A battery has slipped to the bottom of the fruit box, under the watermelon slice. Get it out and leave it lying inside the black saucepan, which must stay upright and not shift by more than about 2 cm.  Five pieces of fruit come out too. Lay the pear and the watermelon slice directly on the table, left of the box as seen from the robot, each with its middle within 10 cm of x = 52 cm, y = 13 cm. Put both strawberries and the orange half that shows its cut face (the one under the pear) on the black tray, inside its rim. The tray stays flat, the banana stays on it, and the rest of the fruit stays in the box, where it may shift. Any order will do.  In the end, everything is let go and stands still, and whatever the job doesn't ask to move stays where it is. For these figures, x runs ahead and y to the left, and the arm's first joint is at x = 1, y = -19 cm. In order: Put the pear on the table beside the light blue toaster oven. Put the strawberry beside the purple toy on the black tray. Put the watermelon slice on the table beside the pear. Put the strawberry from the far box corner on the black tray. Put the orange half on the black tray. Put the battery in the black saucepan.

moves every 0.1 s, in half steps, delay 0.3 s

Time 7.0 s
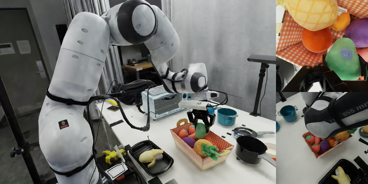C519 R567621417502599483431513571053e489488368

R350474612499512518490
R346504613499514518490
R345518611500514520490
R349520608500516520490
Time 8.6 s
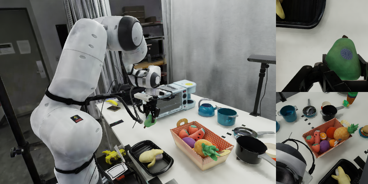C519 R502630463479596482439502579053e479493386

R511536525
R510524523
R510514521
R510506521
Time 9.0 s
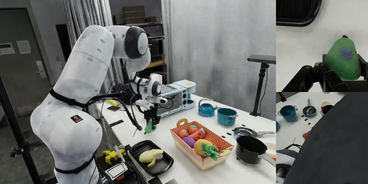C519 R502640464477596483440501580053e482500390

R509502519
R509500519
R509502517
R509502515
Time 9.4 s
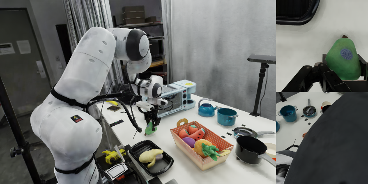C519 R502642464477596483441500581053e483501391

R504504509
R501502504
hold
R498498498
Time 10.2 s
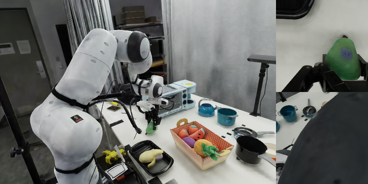C519 R503643467478596484441500581053e483503392

R498496498
hold
hold
hold
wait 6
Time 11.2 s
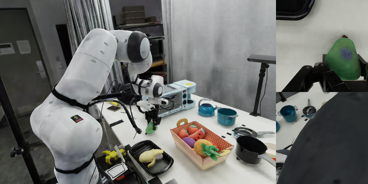C519 R503643466477596484442500581053e483503392

hold
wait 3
R500500498500498500530
R500500498500498500530
R500500498500498500530
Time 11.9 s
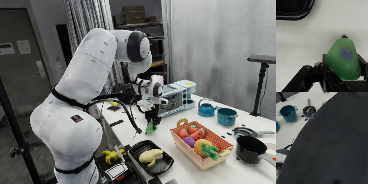C519 R503642467477596484442500581053e483503392

R500500498500498500523
R502478498500498500514
R502456498500498500506
R510418490
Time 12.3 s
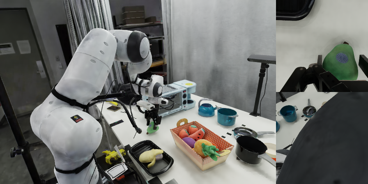C519 R503642467477596484442500581072e483502392

R520388484
R532386472504484499488
R544396460508470499488
R556424447514446498490
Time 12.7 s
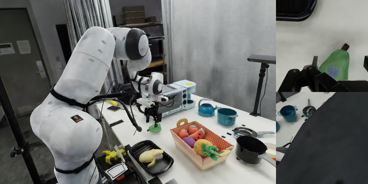C519 R504639467477596483441501581082e482501391

R564446440515428495500
R575466430517416495500
R583478430521410492500
R591486431523406492500
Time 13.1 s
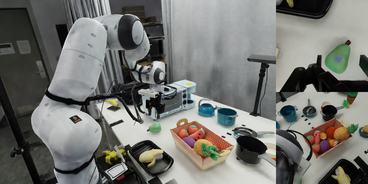C519 R510621463481597483429498570070e479491384

R597490430523406490500
R597490430523404490500
R597488432523404490500
R594486434525404489500
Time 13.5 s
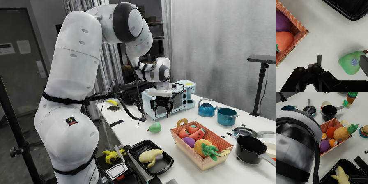C519 R523617452489598485406494534070e480485376

R594484436525406489500
R576486448521422490500
R560488461517436491500
R534492484511458494500
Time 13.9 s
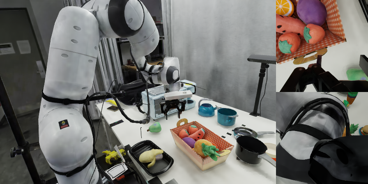C519 R537616441496600493401495487070e481482368

R517494503509474494500
R506494513507486495500
R503494518507492495500
R504494513505494495500
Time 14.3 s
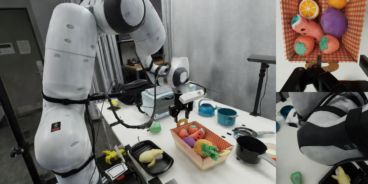C519 R546615433499600498409498460070e483480362

R508494511505496495500
R509496506503496495500
R509498503
R506500501
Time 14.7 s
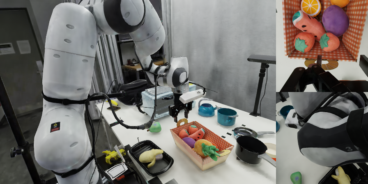C519 R546614434500600500410500456070e483480362

hold
hold
hold
hold
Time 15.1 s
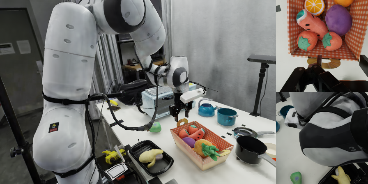C519 R547614435501600501411502455070e483480361

R500524500498502500500
R502546500496504501500
R504578499494506499500
R509602503494506499500
R509610504494506501500
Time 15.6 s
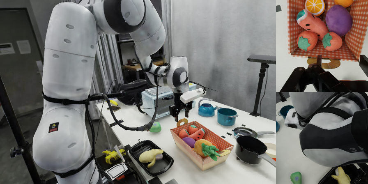C519 R546614434502600500411502454070e483480361

R510606508496506501500
R514586512
R519568513
R519554513
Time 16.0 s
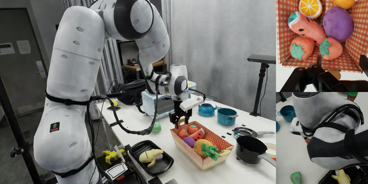C519 R546626433502600498411501455070e488484364

R519548513
R517536513
R516526511
R514520512
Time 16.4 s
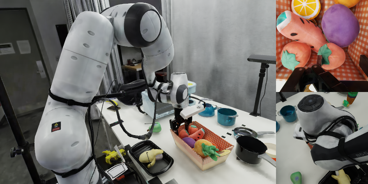C519 R546635433501600498411500455070e493489367

R514516510
R514514510
R514514508
R512512508
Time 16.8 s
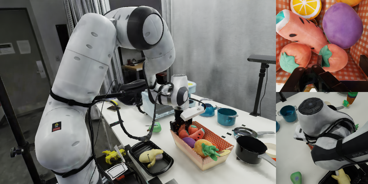C519 R546637433501600498411500455070e494491368

R507510505
R504506501
hold
hold
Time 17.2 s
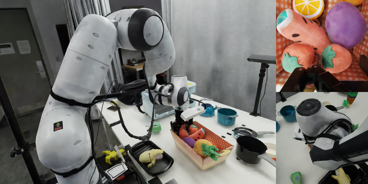C519 R547638434502600498410501456070e494492369

R499496496
R497496496
R497496496
R497496496
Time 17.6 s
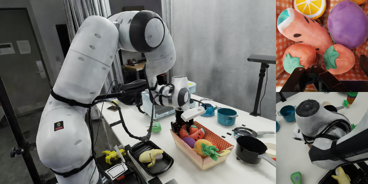C519 R548639435502600497410501457070e495493370

R497496496
R498496498
R498496498
R498496498
R498496498
R498496498
R498496500
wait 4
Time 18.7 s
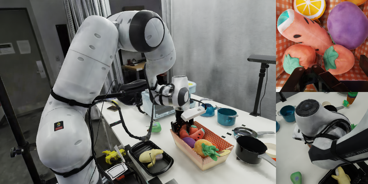C519 R548639434502600497410501457070e495493370

hold
R498500498500500500460
R498502498500500500460
R498502498500500500460
R498502498500500500460
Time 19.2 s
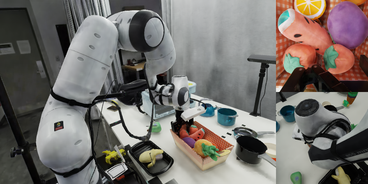C519 R548639434502600497410501457069e495493370

R498502498500500500460
R498504498500500500460
R498480498500500500460
R496458499500500502460
